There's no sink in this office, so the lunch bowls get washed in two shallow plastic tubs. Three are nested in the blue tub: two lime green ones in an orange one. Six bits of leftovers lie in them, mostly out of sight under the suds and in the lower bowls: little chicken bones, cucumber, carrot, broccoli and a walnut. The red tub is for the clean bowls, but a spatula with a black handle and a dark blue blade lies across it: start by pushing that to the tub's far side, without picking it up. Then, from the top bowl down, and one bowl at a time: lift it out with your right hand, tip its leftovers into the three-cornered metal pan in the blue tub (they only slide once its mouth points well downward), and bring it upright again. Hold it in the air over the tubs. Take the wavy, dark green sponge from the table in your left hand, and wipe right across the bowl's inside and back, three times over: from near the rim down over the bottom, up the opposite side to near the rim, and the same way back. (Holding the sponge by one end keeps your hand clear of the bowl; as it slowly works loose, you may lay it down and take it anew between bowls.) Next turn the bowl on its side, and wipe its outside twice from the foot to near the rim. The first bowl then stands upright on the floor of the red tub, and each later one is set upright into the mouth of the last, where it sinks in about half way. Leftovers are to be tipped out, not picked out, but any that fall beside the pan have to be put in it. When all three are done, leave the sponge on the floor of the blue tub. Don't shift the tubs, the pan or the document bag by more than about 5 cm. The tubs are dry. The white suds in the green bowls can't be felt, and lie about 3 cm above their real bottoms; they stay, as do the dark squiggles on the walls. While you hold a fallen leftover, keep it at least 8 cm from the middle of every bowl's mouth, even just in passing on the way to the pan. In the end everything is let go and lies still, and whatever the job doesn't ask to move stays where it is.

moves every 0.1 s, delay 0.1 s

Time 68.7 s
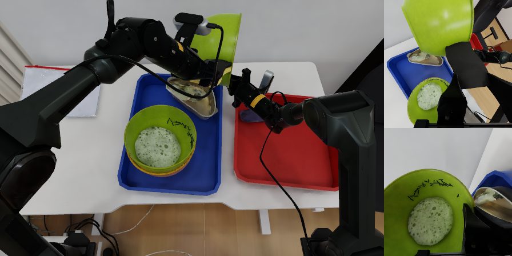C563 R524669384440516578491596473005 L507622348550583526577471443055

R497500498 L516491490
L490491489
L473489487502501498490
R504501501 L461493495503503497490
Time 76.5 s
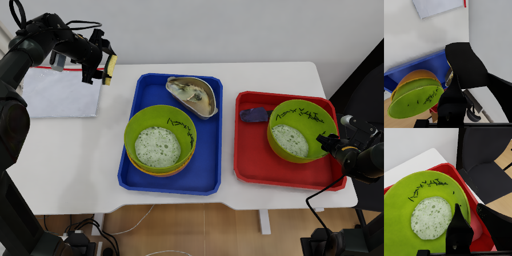C563 R615681329529577557584509447041 L438646372530588536525456586055

R482466505496491499500
R459474514493481499500
R439478523492473498500
R425483526491467498500
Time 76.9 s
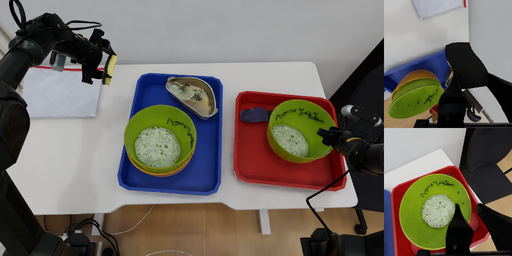C563 R607672330522580556590506457041 L438646372530588536525456586055

R420486526491464499500
R417488524492463499505
R416489523493463500505
R415491522494463501500
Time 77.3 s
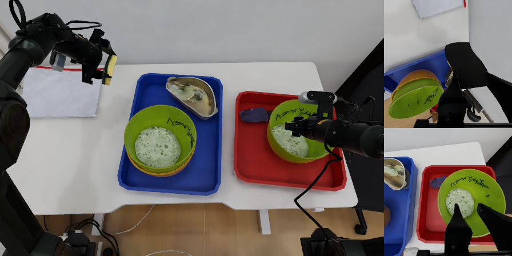C563 R581668339501586552600502495045 L438646372530588536526456586055

R414493520494463502500
R413493518496463503500
R413493517497463503500
R413492516499463504505
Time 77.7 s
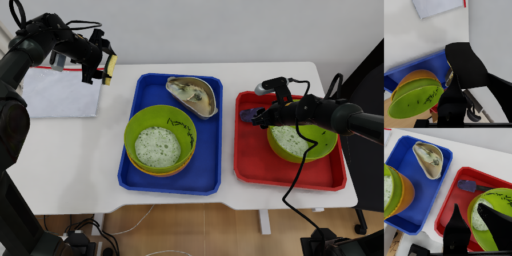C563 R552667347479588542593505535046 L438646372530588536526456586055

R413491515500462505505
R412490513501462506500
R412489512502462507500
R412489510505462509500
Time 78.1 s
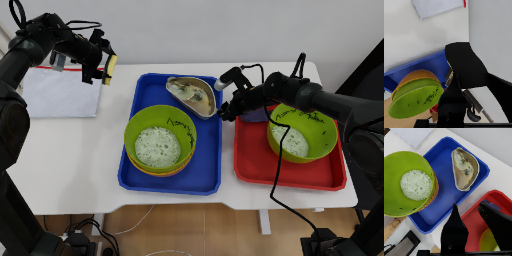C563 R519665354457586526568511573050 L438646372530588536526456586055

R412488509506461510500
R414488507509462512500
R416487505510463513500
R429488503510469512500
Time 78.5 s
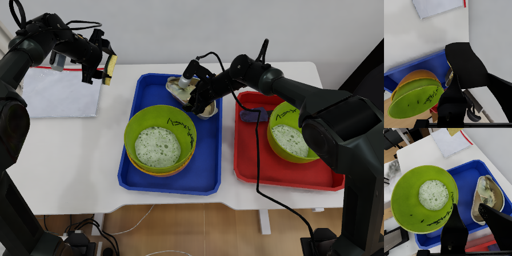C563 R493664358441580514536511592050 L438646372530588536526456586055

R441488501509474511500
R459489498507482508500
R473490498506487506500
R485492498504493504500
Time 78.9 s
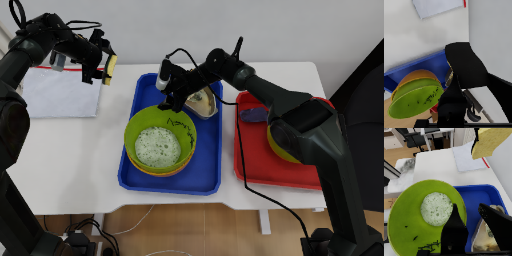C563 R473663359431572503510505599050 L438646372530588536526456586055

R491492497502495503500
R493492497501497502500
R494492497501497502500
R495492497501498502500
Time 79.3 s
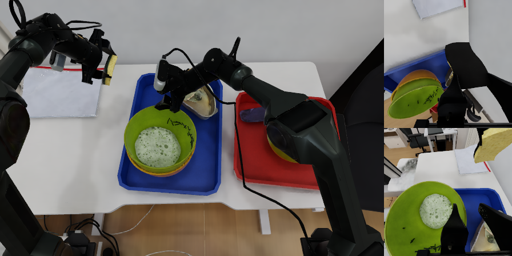C563 R472662359430571502507504600050 L438646372530588536526456586055

R495493497
R496493498
R497494498
R498496499
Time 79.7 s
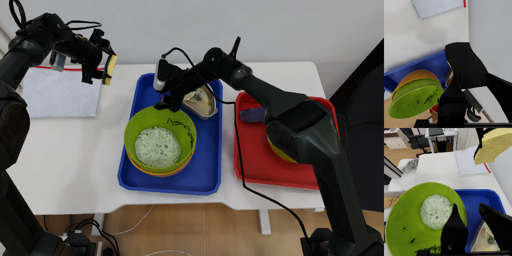C563 R471662359429570502506504600050 L438646372530588536526456586055

R499497500
R499497500
R500497500
R500498500
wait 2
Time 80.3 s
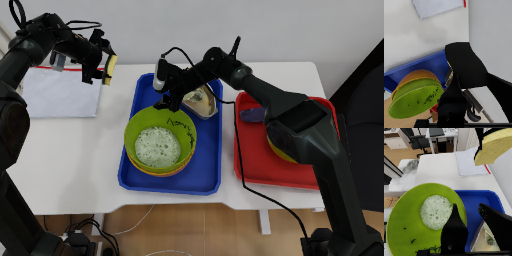C563 R471661359428570502506504600050 L438646372530588536526456586055

hold
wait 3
R500509498499500500500
R499516496497500502500
R499532497497500502500
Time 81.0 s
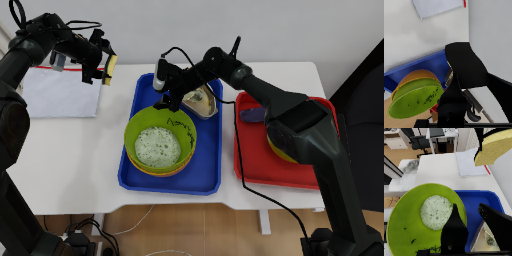C563 R470661358428569501505504600050 L438646372530588536526456586055

R499547497497500501500
R501548500
R502541501
R502525502
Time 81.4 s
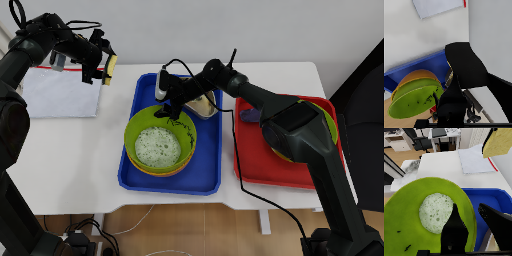C563 R470672356427568498504507600050 L438646372530588536526456586055

R501514502
R501509501
R501508501
R502508501
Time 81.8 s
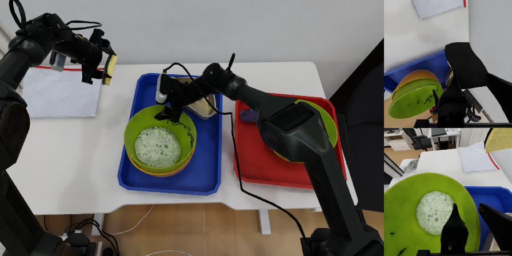C563 R470675357427568499504506600050 L438646372530588536526456586055

R501506500
R501503500
hold
hold
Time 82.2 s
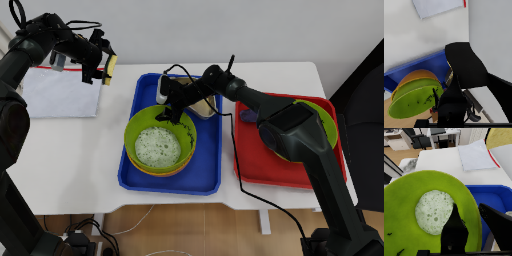C563 R470676357427568499505507600050 L438646372530588536526456586055

R500500499500500500460
R500500499500500500460
R500499500500500500464
R500498501500500501483
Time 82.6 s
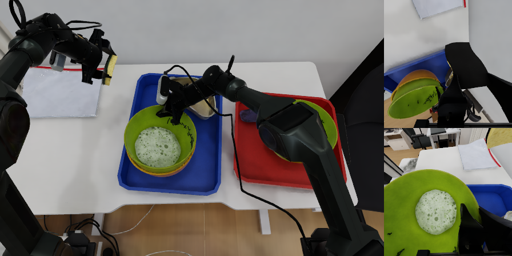C563 R470677357427569499505507600012 L438646372530588536526456586055

R500498500500500501494
R500498500500500501494
R500498500500500500494
R500492500
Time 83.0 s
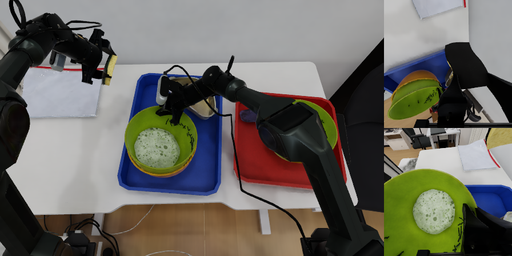C563 R470677357427568499505506600007 L438646372530588536526456586055

R500487500
R500476500
R500464499
R499453499
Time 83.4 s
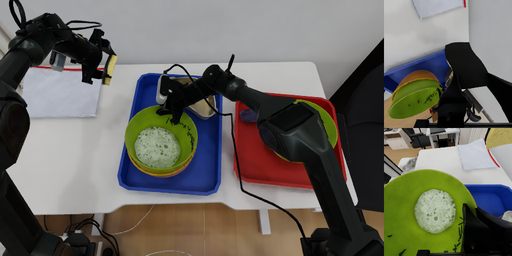C563 R470675357428569499505506600007 L438646372530588536526456586055

R499446499
R499444499
R499444499
R499455499
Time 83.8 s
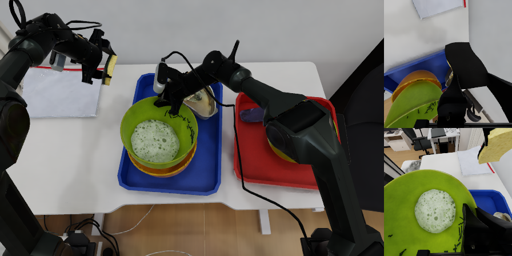C563 R470661356428569499505507600007 L438646372530588536526456586055

R500466499
R500478499
R500485500
R500487501
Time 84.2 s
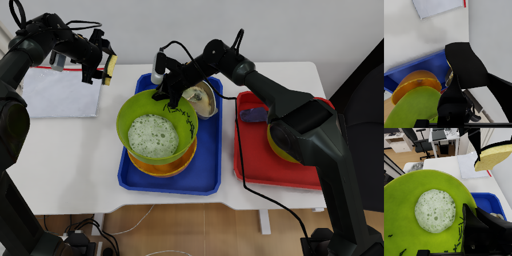C563 R470654356428569499505507600007 L438646372530588536526456586055

R499487501
R499488501
R499488501
R500490501
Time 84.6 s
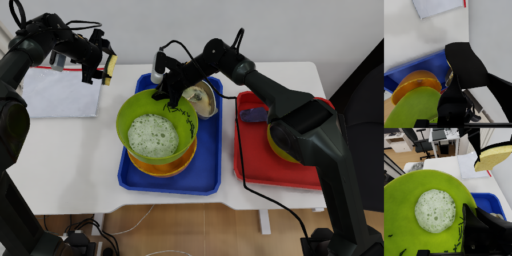C563 R470653356428569499505507600007 L438646372530588536526456586055

R500493501
R500496501
hold
hold
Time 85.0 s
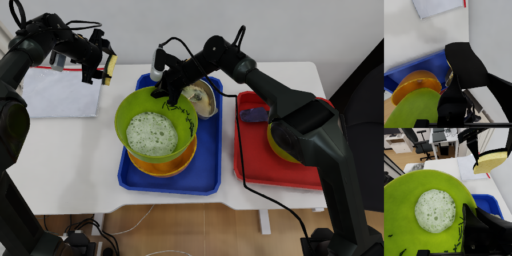C563 R470651356427568499504506600007 L438646372530588536526456586055

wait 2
R503500502497503501494
R504500504495505501494
R510501508488511502494
R514502512482517503494
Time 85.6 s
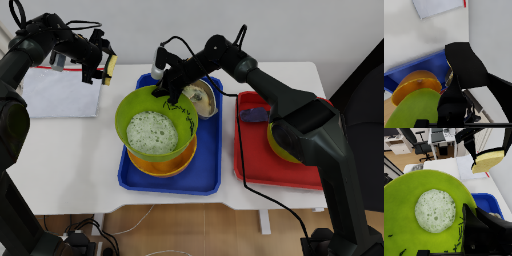C563 R471651358427568500509510599007 L438646372530588536526456586055

R518503515476523504494
R520506516472526504494
R521511516469528504494
R521515515468528504494
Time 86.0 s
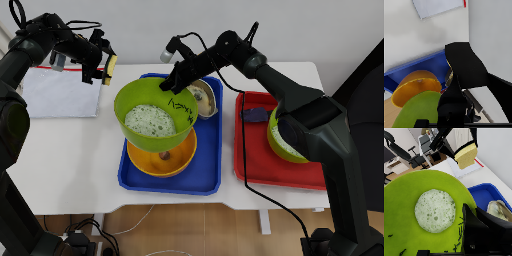C563 R477651363425566502531532589007 L438646372530588536526456586055

R520521514468528504494
R520527513468528503494
R520530512468529503494
R519531512468529502494
